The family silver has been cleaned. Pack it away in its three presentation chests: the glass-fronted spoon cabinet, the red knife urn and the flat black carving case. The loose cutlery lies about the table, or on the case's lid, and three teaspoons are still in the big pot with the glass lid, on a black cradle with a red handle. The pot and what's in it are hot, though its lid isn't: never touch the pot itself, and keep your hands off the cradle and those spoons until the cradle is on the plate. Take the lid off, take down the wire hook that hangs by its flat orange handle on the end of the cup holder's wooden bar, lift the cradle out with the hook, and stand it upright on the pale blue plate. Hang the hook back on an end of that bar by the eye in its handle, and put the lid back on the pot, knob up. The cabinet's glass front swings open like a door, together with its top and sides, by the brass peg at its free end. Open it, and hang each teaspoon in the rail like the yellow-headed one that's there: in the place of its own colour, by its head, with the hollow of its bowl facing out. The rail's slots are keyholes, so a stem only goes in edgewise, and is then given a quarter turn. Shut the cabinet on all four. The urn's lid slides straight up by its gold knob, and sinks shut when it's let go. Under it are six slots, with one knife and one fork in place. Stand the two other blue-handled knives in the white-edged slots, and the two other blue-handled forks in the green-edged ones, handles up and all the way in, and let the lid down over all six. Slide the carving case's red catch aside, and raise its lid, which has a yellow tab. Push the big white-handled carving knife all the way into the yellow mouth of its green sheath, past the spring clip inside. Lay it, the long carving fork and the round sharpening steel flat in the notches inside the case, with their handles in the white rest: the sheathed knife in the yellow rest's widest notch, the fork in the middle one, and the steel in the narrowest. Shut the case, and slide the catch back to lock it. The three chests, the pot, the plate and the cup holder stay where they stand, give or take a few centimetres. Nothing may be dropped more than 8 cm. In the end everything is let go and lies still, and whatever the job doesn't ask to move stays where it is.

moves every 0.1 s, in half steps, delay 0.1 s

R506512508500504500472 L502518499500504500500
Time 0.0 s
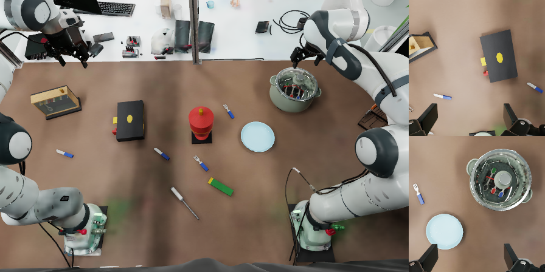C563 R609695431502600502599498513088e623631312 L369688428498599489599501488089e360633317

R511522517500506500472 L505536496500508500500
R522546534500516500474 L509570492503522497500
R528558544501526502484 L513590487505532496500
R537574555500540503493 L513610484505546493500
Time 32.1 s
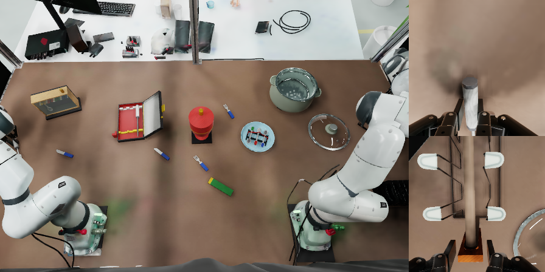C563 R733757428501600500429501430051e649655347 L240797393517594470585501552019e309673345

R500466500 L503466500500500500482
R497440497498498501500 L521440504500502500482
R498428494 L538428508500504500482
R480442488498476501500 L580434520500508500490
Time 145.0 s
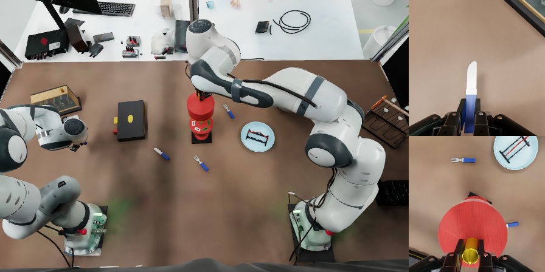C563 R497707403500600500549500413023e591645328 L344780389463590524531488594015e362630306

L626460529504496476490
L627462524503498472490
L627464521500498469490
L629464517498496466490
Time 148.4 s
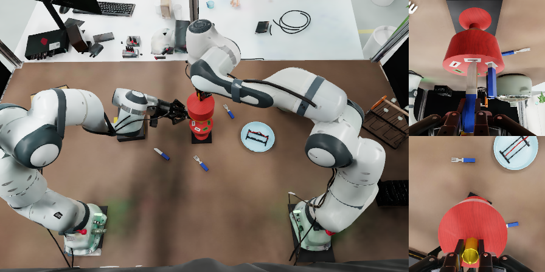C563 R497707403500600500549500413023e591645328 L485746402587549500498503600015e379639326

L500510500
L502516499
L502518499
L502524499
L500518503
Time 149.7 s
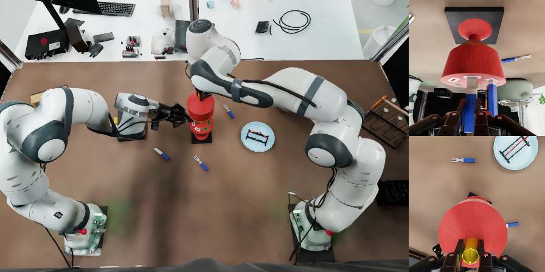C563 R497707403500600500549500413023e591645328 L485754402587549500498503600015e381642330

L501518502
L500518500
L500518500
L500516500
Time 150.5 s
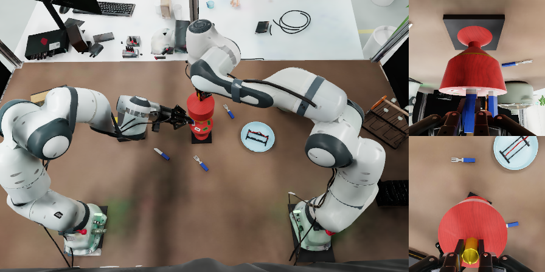C563 R497707403500600500549500413023e591645328 L486758402587549500498503600015e382644333

L500504500
L500504500
L500504500
L500504500
L500504500
L500504500501500502517
L500504500501500502517
L500504500500500500516
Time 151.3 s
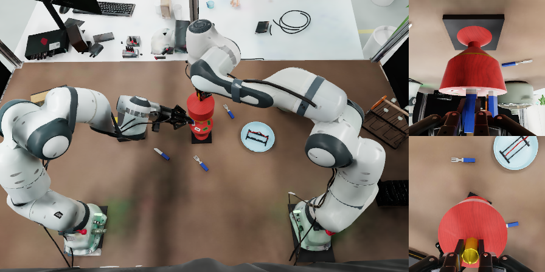C563 R497707403500600500549500413023e591645328 L485759402587550501498502600024e382644333

L503496500499500498508
L483492501
L464492500
L438484496
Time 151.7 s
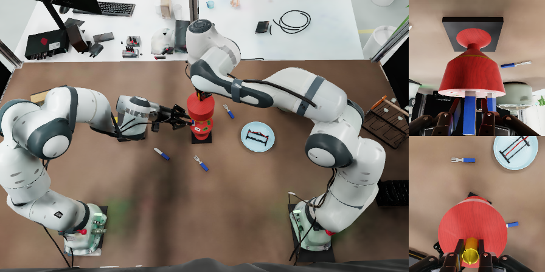C563 R497707403500600500549500413023e591645328 L482759403587549501497503600032e380643332

L424480495
L432490488497504513500
L449504485494508528500
L468522470495516548500
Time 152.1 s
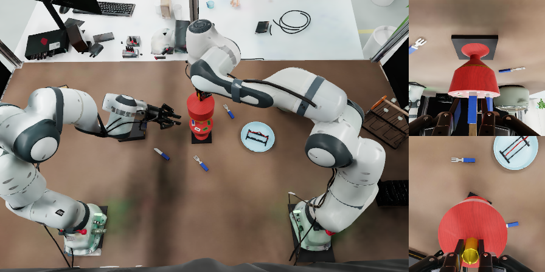C563 R497707403500600500549500413023e591645328 L469757401582557498500504600032e376639327

L468534457497524559500
L467542447503532564500
L467542447510536564500
L469542445518538560500
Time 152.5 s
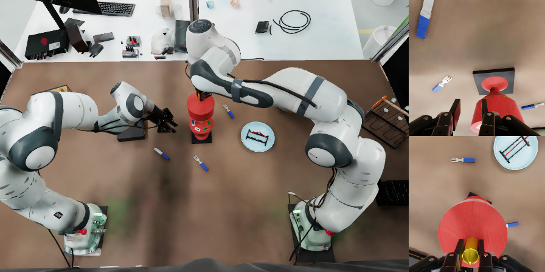C563 R497707403500600500549500413023e591645328 L463766391549586485520505598032e378637322

L473540445522540559500
L473538447528536557500
L474536452531534557500
L475534453535530556500
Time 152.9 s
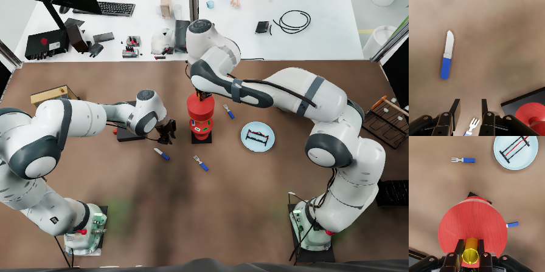C563 R497707403500600500549500413023e591645328 L458774379506600495547502588032e383638319

L478532456538528557500
L479526461539520551500
L483522463538514547500
L486510476528508534500
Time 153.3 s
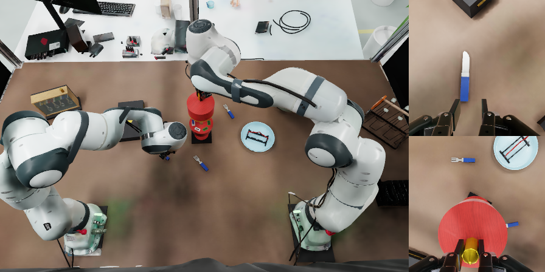C563 R497707403500600500549500413023e591645328 L453780369469592523562501579032e391639316

L490506485520502522500
L493500501509500508500
L495498504
L498498504
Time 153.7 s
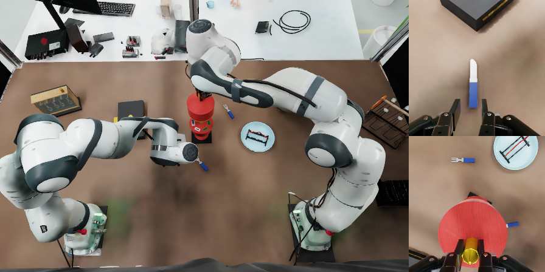C563 R497707403500600500549500413023e591645328 L452781366461587531563500578032e396641314

hold
hold
hold
hold
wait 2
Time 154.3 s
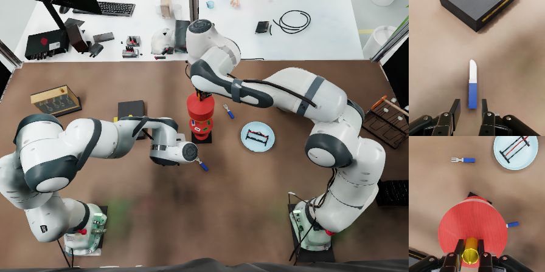C563 R497707403500600500549500413023e591645328 L452781367461587531563500578032e396641314

hold
L495512504500500500511
L491524508500500500511
L483546514500500500508
L480560516
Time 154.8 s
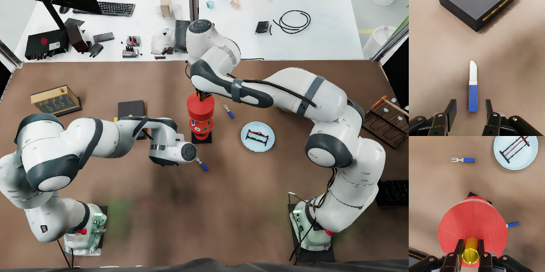C563 R497707403500600500549500413023e591645328 L450785368461587531563500578043e397643316

L483552514
L487538513
L493522511
L492522509
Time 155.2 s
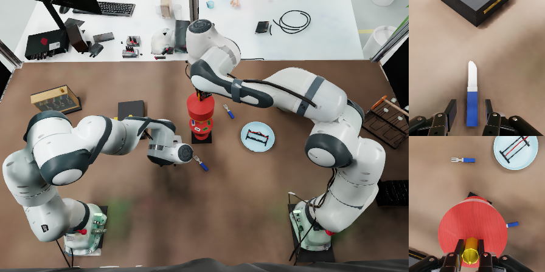C563 R497707403500600500549500413023e591645328 L446793371461587532563500578043e400646320

L497516505
L500506503
hold
hold
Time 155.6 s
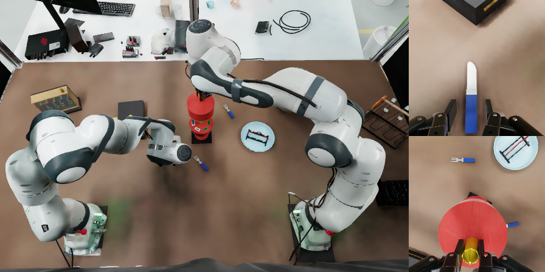C563 R497707403500600500549500413023e591645328 L446795372461587531563500578043e400647321

hold
L502500499500500500460
L502500499500500500460
L502500499500500500461
L500500500500500500471
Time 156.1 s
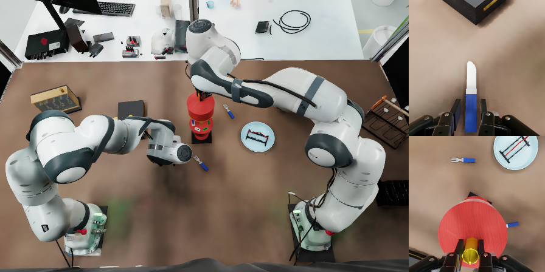C563 R497707403500600500549500413023e591645328 L446795371461587531563500578021e400646321

L500482500500500500480
L500466500500500500486
L502454499497510503486
L500456497494522505486
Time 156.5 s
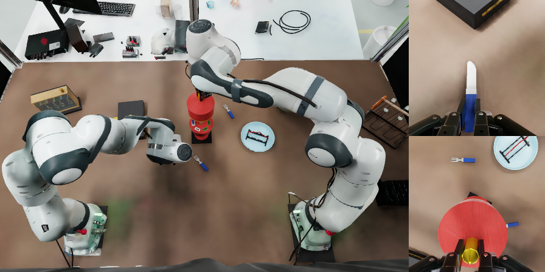C563 R497707403500600500549500413023e591645328 L447789372462586533566500575015e397644319

L506462498489542509490
L511460501486560511490
L514462502487566513490
L514464502487568516490
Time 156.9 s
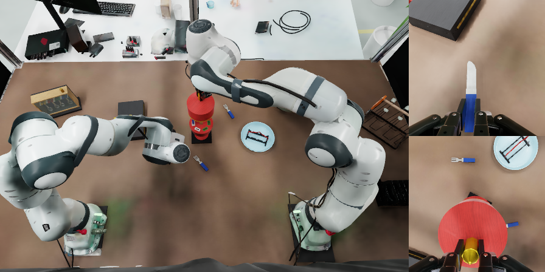C563 R497707403500600500549500413023e591645328 L449781372469586540590513543015e392639315

L516468500489568519490
L520470502492568519490
L517472502494568521490
L517472502494568521490
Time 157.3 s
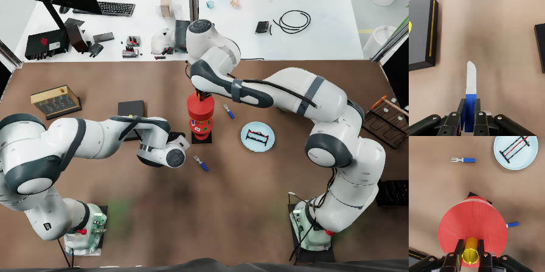C563 R497707403500600500549500413023e591645328 L454774372479585548595529491015e386636311

L518470503498566522490
L520472502499566524490
L521476501501566527490
L521476504501566527490
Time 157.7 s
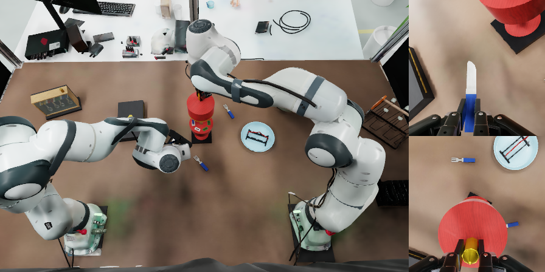C563 R497707403500600500549500413023e591645328 L459768372489582556571546447015e382634308

L518474506504566527490
L518474503505564529490
L520476502508564529490
L522476502510564531490
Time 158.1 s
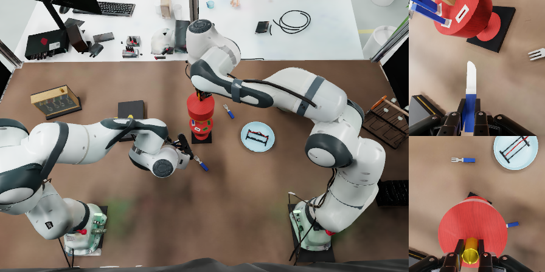C563 R497707403500600500549500413023e591645328 L464763373500578562526560424015e380633306

L521476506512562534490
L519476508515560534490
L522478505515560534490
L522478505516560536490
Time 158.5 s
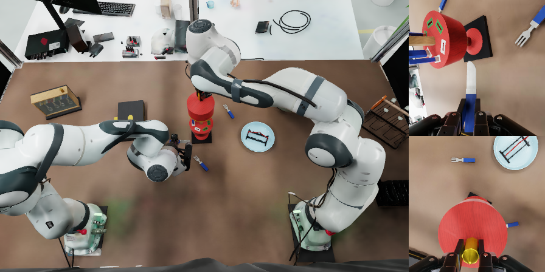C563 R497707403500600500549500413023e591645328 L468758373511572568473568432015e378632304

L522478508519558536490
L523478507522556536490
L523480507523556538490
L523478510523554538490
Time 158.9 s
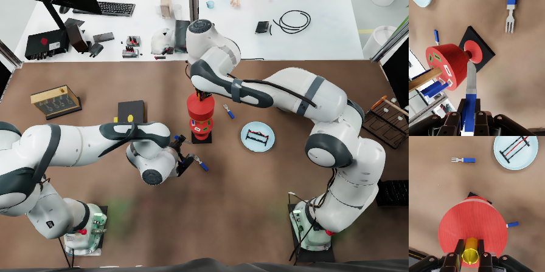C563 R497707403500600500549500413023e591645328 L473753375522566572430562465015e377632303

L524478511526554538490
L526478513527552540490
L526480513530550540490
L525482516531550542490
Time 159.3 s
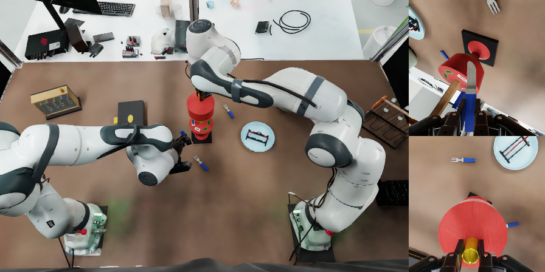C563 R497707403500600500549500413023e591645328 L479748377532558575408539509015e377632304

L528486521533546540490
L530488525534544539490
L527492527527532530490
L521498529516522520490
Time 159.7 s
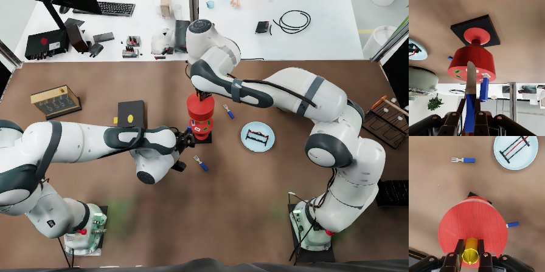C563 R497707403500600500549500413023e591645328 L484745382541550576410507544015e379633306

L524500540509510511490
L528502547
L525504544
L520504538
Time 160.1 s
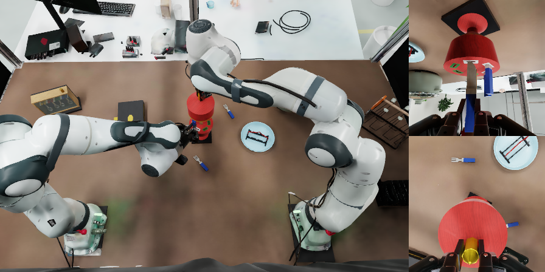C563 R497707403500600500549500413023e591645328 L489745391542549577412501547015e382635311

L509502518
L504504505
hold
hold
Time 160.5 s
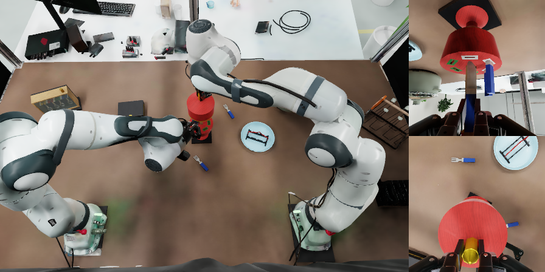C563 R497707403500600500549500413023e591645328 L491745393542549576412501548015e384636314

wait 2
L500504497497502500490
L502506496496504498490
L500504500
hold
L500506500
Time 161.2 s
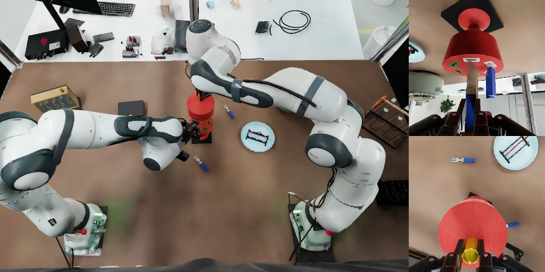C563 R497707403500600500549500413023e591645328 L491746393544550575413502549015e384636314

L500512500
L500518500
L501520502
L502522499
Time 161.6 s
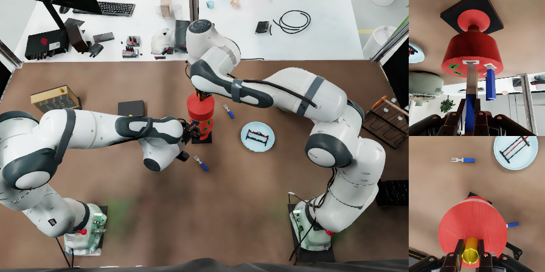C563 R497707403500600500549500413023e591645328 L490748393544550575413502549015e385637315

L502512499
L502510499
L500512500
L500518500
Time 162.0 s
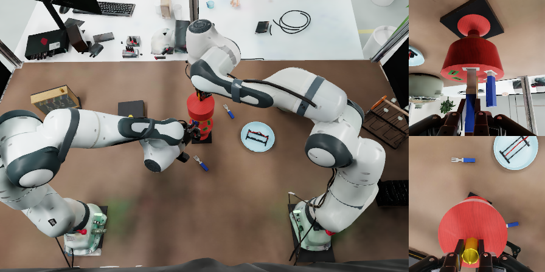C563 R497707403500600500549500413023e591645328 L491750393544550575413502549015e386637316

L500518500
L500518500
L501516502
L501518502
